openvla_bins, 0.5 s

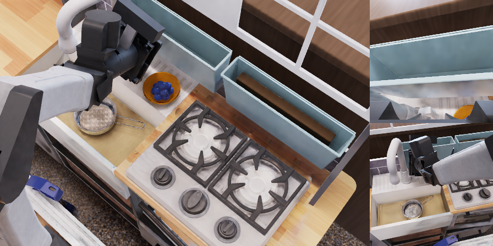R -92 -135 947, 43 -41 80, 77 63 -10, 36. Camera 839, 0 -46 -89

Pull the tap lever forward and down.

128 128 128 128 129 129 124
